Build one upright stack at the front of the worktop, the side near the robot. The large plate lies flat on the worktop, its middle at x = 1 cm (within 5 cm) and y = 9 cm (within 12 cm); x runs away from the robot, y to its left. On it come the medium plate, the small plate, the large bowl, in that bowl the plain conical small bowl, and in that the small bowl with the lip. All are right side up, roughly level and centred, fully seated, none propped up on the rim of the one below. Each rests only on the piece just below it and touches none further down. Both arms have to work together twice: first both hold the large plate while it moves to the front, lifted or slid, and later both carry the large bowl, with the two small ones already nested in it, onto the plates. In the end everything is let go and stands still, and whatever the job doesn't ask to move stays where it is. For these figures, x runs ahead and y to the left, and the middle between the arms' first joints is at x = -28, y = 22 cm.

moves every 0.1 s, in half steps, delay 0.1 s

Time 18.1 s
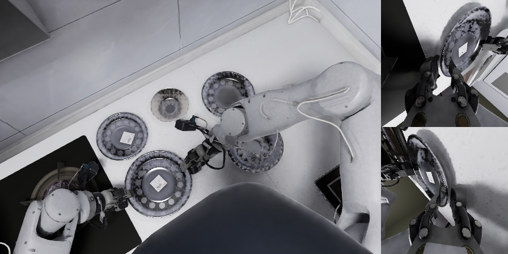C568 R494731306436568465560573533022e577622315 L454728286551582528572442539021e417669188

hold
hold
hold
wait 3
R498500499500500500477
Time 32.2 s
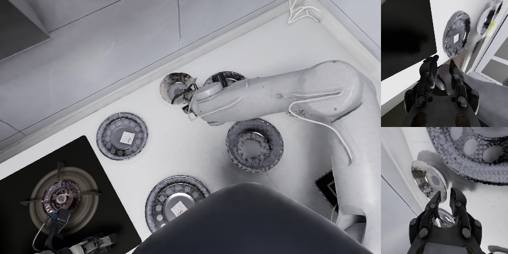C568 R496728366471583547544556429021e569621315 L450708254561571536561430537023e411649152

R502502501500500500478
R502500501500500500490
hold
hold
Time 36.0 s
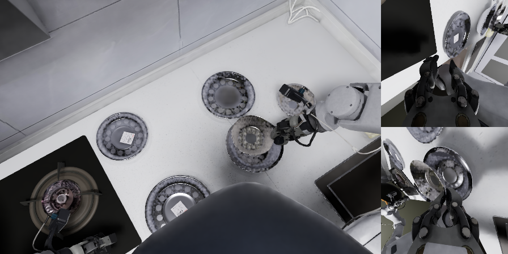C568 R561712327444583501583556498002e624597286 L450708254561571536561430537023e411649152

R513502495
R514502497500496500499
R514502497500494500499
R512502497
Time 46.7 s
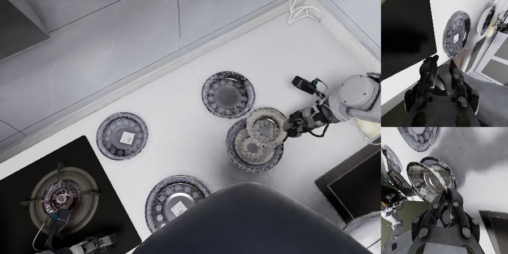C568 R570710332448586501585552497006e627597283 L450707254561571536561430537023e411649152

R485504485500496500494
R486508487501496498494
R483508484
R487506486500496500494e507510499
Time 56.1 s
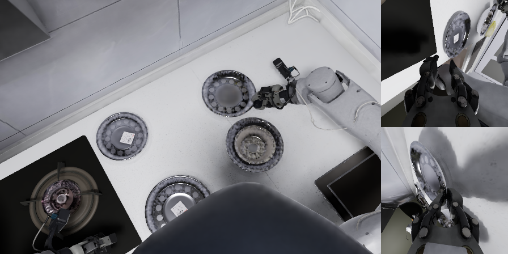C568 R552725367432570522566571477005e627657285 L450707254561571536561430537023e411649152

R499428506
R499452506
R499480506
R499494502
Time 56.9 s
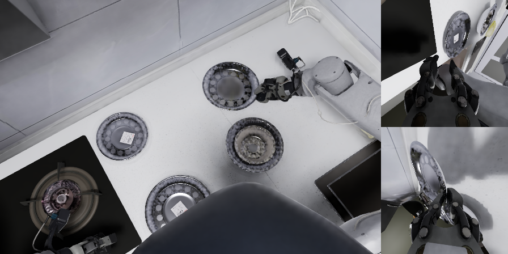C568 R552715367432570522566571478005e630651285 L450707254561571536561430537023e411649152

R498496504
hold
hold
hold
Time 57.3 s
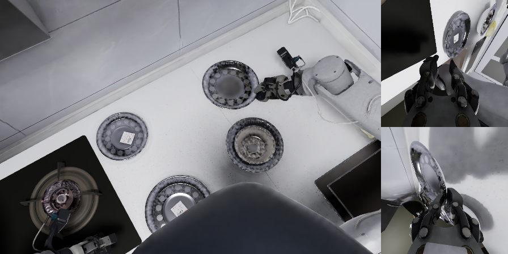C568 R552714368432570523566572478005e630651285 L450707254561571536561430537023e411649152

hold
R486490477500492500495
R472482453500482500495
R467486440500478500495
R468496438500478500495
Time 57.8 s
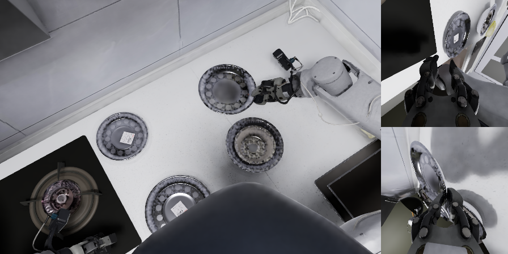C568 R547712361430569517567572485005e631649285 L450707254561571536561430537023e411649152

R467502436498476499495
R468502434499476497495
R466500437500476500495
R466502437500476500495
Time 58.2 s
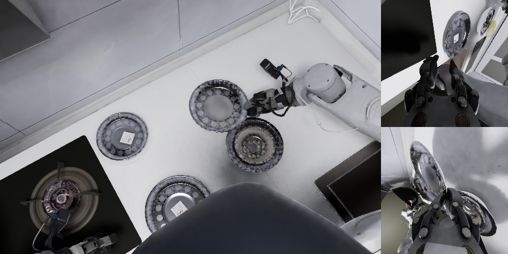C568 R541711350428569506569572495005e631647285 L450707254561571536561430537023e411649152

R466504437500476500495
R464498437500476500495
R464498437500476500495
R462498436500476500495
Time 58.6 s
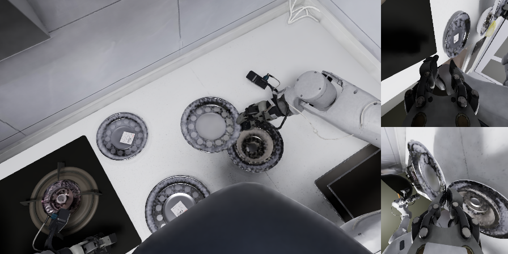C568 R534712337429570494569572507005e631648285 L450707254561571536561430537023e411649152

R462498438499476502495
R462498438499476502495
R463498438500478500495
R462498436500478500495
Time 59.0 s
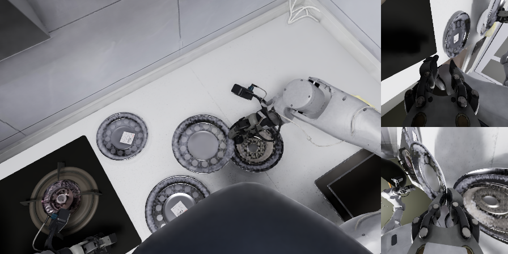C568 R528712325431570482567571518005e629651286 L450707254561571536561430537024e411649152

R462498436499476502495e482534501
R462498438499476502495e480538502
R459496439499478502495
R462498438499476502495
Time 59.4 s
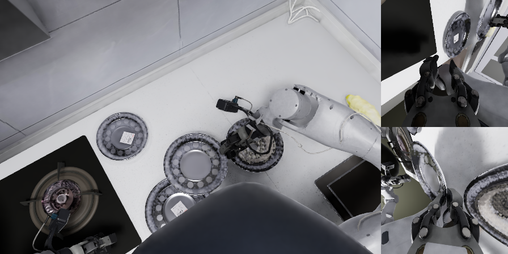C568 R521712312435570471564571529005e626657286 L450707254561571536561430537024e411649152

R462504436499476502495
R462508438499478502495
R463516438499478502495
R466522444499478502495
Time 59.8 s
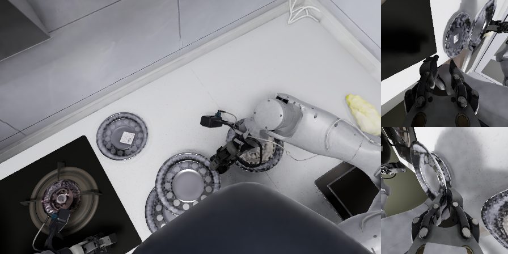C568 R513715299441570460557571540005e620663288 L450707254561571536561430537024e411649152

R479514463500486500495
R483518473501492498495
R486524477503492497495
R486524472501490498495
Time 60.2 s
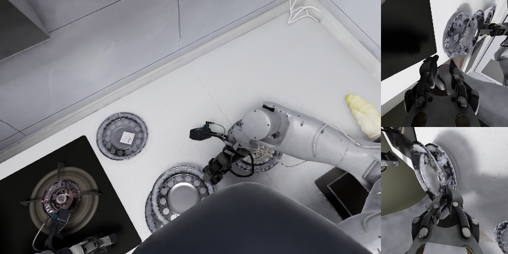C568 R510718293445571457555570545005e616667288 L450707254561571536561430537024e411649152

R489518480501492498495
R493518491502496496495
R498518495502498496495
R500516496503500497495
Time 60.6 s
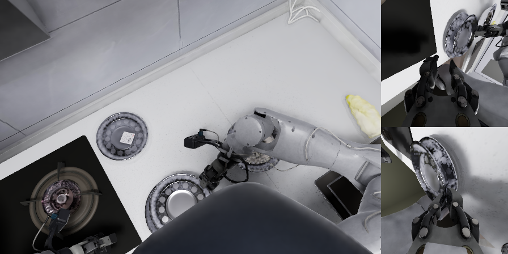C568 R508722290448573455554569549005e613670289 L450707254561571536561430537024e411649152

R498514495503500497495
R498514495502500496495
R498516495502498496495
R499514497
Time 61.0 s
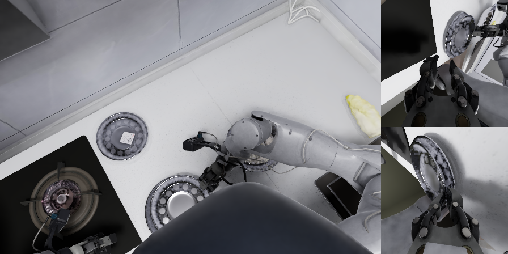C568 R508725290450575457556566550005e613670289 L450707254561571536561430537024e411649152

R499506497
Re499494506
Re501492507
hold
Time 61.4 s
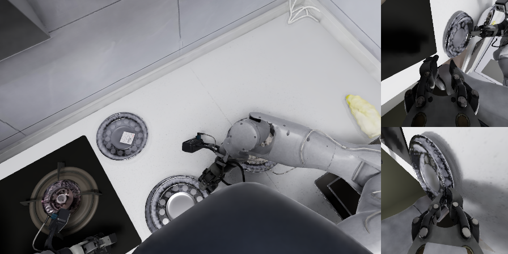C568 R508727289450575457556566551005e612670289 L450707254561571536561430537024e411649152

hold
hold
hold
R502500501501500498514
R502498501501500498507
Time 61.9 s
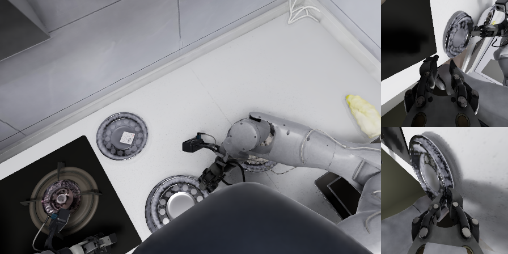C568 R508727290451575457556566551006e612670290 L450707254561571536561430537024e411649152

hold
hold
hold
hold
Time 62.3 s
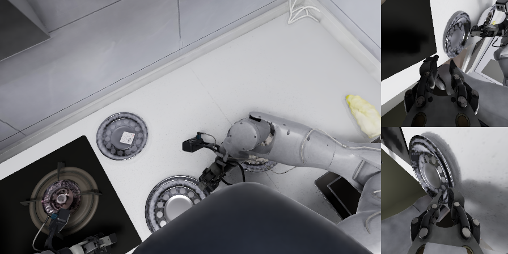C568 R508726290451576457556565551012e612670290 L450707254561571536561430537024e411649152

R508496506
R518490514
R522482520
R523476523
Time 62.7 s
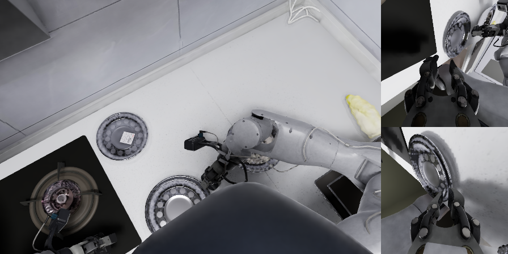C568 R510725291451576457556565551012e613668290 L450707254561571536561430537024e411649152

R499476532499506502500
R476478544501512503500
R459486550499516502500
R447492551498516504500
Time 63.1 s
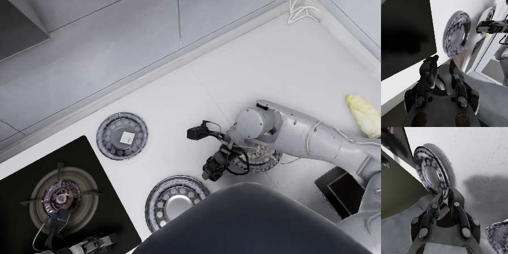C568 R508721300448576460559565547012e612668292 L450707254561571536561430537024e411649152

R444496550498516506500
R444498550498516504500
R445498550498516504505
R443498552498516504505
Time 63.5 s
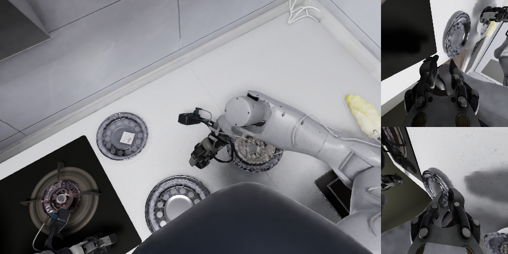C568 R498720310442574465563568539013e603671294 L450707254561571536561430537024e411649152

R445500552498518504505
R444498550498518504500
R445498550498516504500
R444496550500516504500
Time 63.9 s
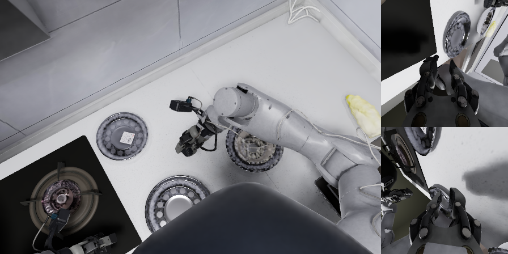C568 R487721320437572472566569530018e594674296 L450707254561571536561430537024e411649152

R444498550499518502500
R444498548498516504500
R448498545498514504500
R457498540499512502500
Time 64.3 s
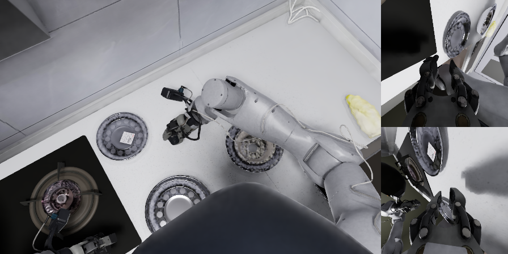C568 R478721329433571478567570523018e585675298 L450707254561571536561430537024e411649152

R464496532499510502500
R478498516499506502500
R483500514499506502506
R481500518500506500506
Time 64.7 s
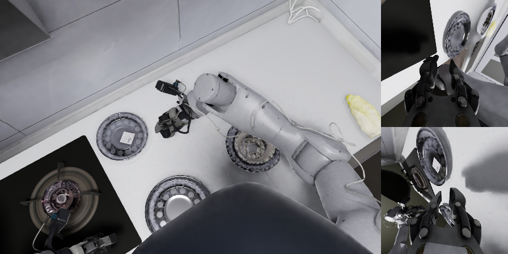C568 R472720335431570482568571518020e579674299 L450707254561571536561430537024e411649152

R482498516500506500500
R484498513
R486500511499504502500
R486500511
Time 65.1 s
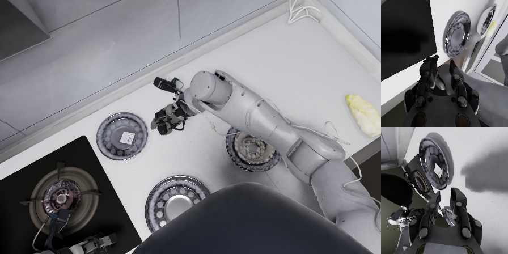C568 R470720337431570484568571516023e576674299 L450707254561571536561430537024e411649152

R486500511500504500500
R486498511
R491498505
R497500503
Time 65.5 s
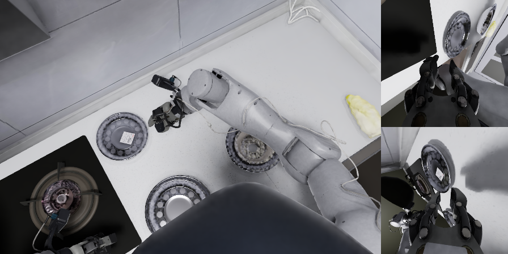C568 R468720339430570485569571514023e573674300 L450707254561571536561430537024e411649152

hold
hold
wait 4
R490520498501502503500
R482536497
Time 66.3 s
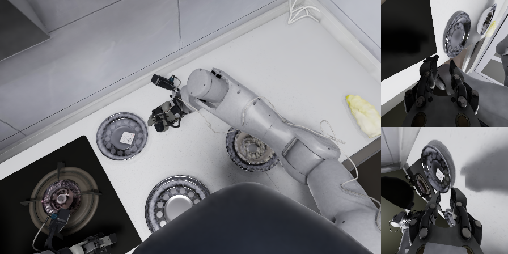C568 R467720340430570486568572514023e573674300 L450707254561571536561430537024e411649152

R482542490
R490526493
R489518495
R488518497
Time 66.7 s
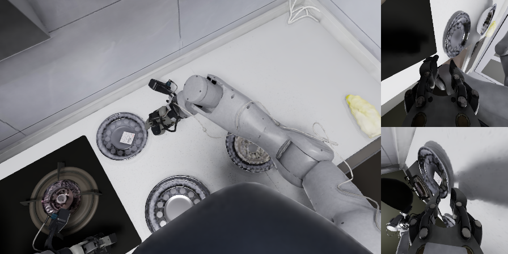C568 R464727339429569486568572514023e569675298 L450707254561571536561430537024e411649152

R486516496
R488512497
R488510497
R488510497
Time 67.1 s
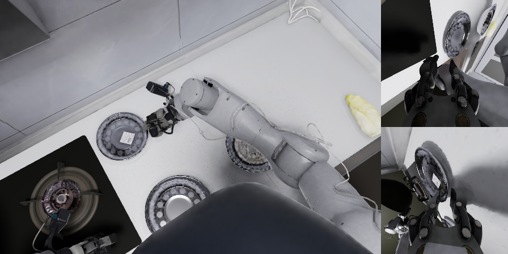C568 R462729338429569486568572514023e567675298 L450707254561571536561430537024e411649152

R490510498
R492510499
R494506499500500500476
R498502499500500500476
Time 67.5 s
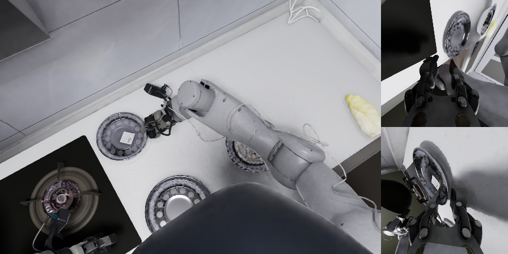C568 R460731338429569486568572514012e564675297 L450707254561571536561430537024e411649152

R500500500500500500488
R500498500500500500495
R500498500500500500495
R499498502500500500495
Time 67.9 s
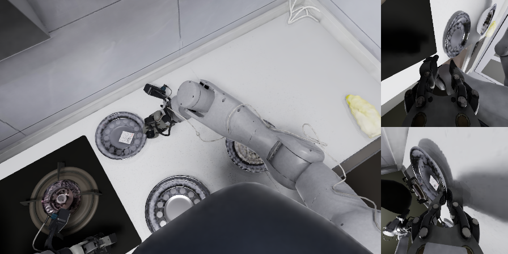C568 R460731338429569486568572514006e564675297 L450707254561571536561430537024e411649152

hold
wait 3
R502482496
R505462493
R514442487500496500495
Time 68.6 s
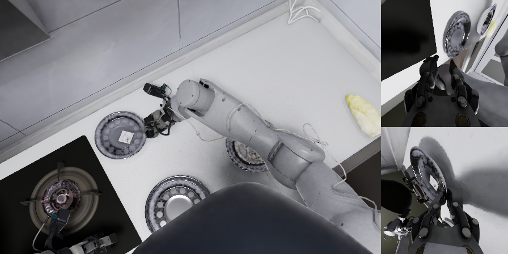C568 R460729338430570486568572514006e565675298 L450707254561571536561430537024e411649152

R524436480
R516460487
R508490497
R505504498
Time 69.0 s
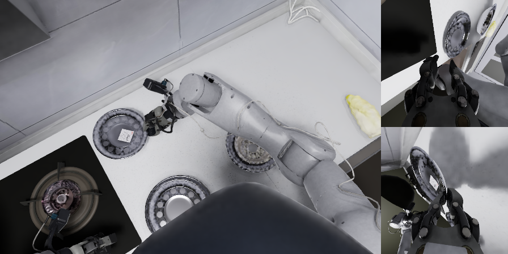C568 R462719335430570485568572516006e571674299 L450707254561571536561430537024e411649152

R503504499
R503504499
hold
hold
hold
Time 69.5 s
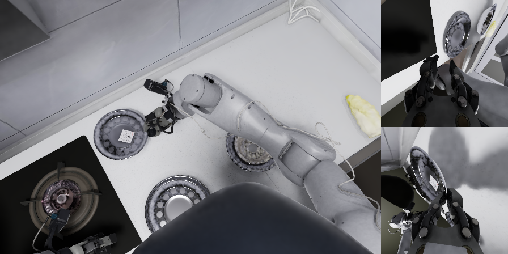C568 R463720335430570485568572515006e573675298 L450707254561571536561430537024e411649152

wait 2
R520500478500494500495
R541500457500490500495
R551502448501490498495
R554502447501490498495
R552500446500490500495
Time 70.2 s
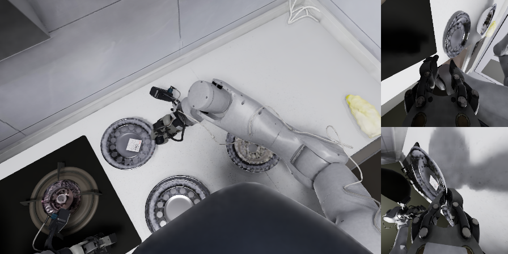C568 R471719325431570480567572520006e581677297 L450707254561571536561430537024e411649152

R552502446501490498495
R552502446501490498495
R552502446501490498495
R554502447501490498495
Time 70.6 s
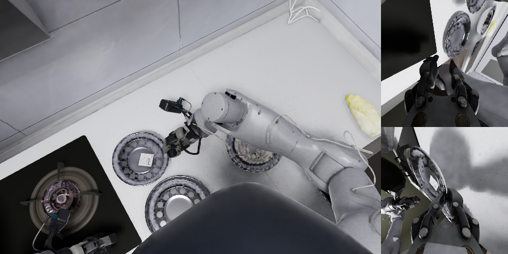C568 R480719316433570476566571525006e591677294 L450707254561571536561430537024e411649152

R554502445501490498495
R552502446501490498495e551502474
R552502446501490498495e549500473
R552500446500490500495
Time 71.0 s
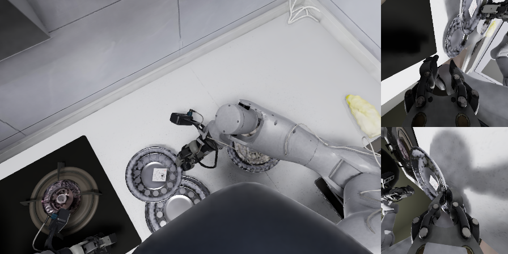C568 R491719304436571471564570530006e603676289 L450707254561571536561430537024e411649152

R552502444499490497495
R552502446499490497495
R548502449501490498495
R533502469501494498495
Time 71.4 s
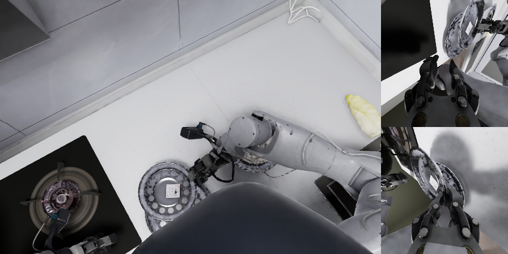C568 R500719294438571467563570534006e612674286 L450707254561571536561430537024e411649152

R527508473502494496495
R526510474503494497495
R527512473503496497495
R520510480
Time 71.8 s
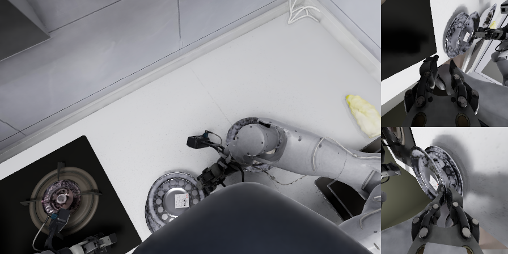C568 R506721288441573465563568537006e617671284 L450707254561571536561430537024e411649152

R511514490502498496495
R504516495502498494495
R502516496504498495495
R499514497503498497495
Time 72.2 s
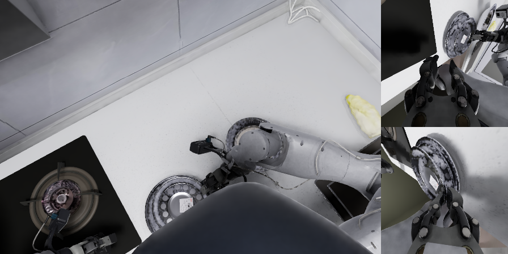C568 R508724286443575466564566539006e619670283 L450707254561571536561430537024e411649152

R501514498503500497495
R501514498504500495495
R499512497
R497504497
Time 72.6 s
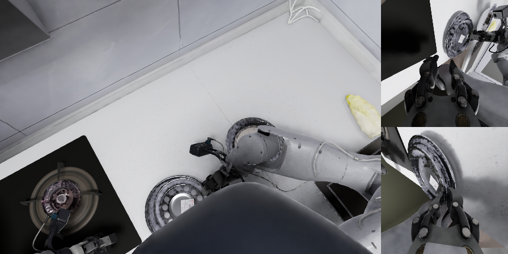C568 R509727286446577467566563540006e618671283 L450707254561571536561430537024e411649152

hold
hold
hold
R499500502500500500514
R499498502500500500507
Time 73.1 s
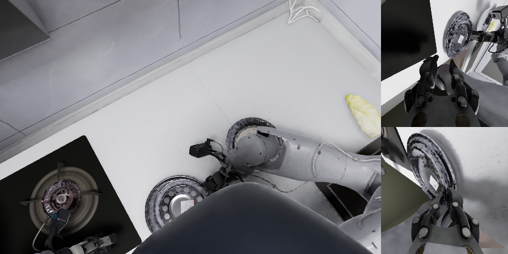C568 R509727285446577467566563541007e618671283 L450707254561571536561430537024e411649152

hold
hold
hold
hold
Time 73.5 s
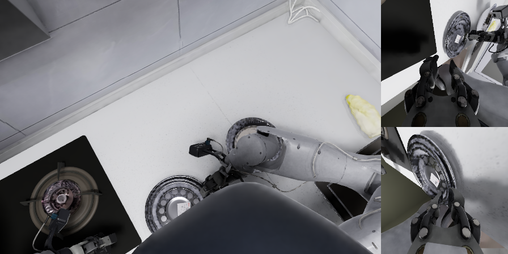C568 R509727286446577467566563541012e618671283 L450707254561571536561430537024e411649152

hold
R508494506 L521502516
R518490510 L544504534501502498500
R524486515 L559500545502506496500
